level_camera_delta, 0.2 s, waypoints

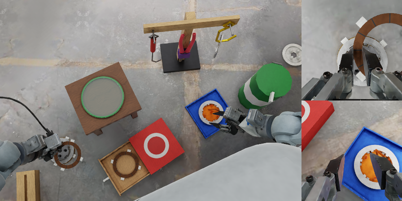R 239 1093 201, -59 77 25, 40 0 92, 39. L -344 1125 105, 28 94 21, 48 5 -88, 13. Camera 1200, 0 97 24, 100 0 0

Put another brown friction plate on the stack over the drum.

R500500500500500500501 L481498510500503501487
